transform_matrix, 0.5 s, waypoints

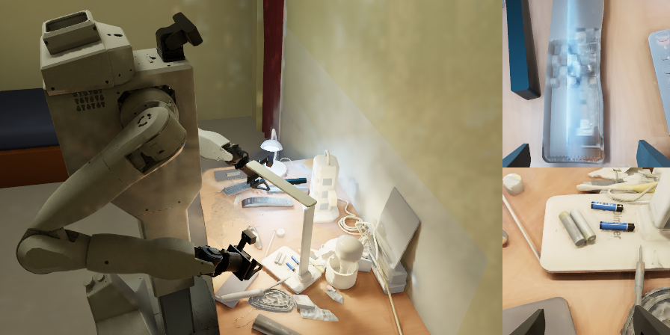R 229 -310 114, 78 25 -58, 31 -95 0, 54. L 476 141 50, 65 -18 -73, -40 -91 -13, 64. Camera -140 -1201 1141, 31 77 -56, 93 -37 0
right matrix: 0.550 0.310 0.775 0.229 0.179 -0.951 0.254 -0.310 0.816 -0.001 -0.578 0.114; gripper: 0.054
left matrix: 0.640 -0.402 0.655 0.476 -0.381 -0.906 -0.185 0.141 0.668 -0.131 -0.733 0.050; gripper: 0.064

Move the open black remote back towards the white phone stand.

right matrix: 0.551 0.310 0.775 0.229 0.178 -0.951 0.253 -0.310 0.815 -0.001 -0.579 0.114
left matrix: 0.692 -0.403 0.599 0.504 -0.362 -0.911 -0.196 0.150 0.625 -0.081 -0.777 0.019
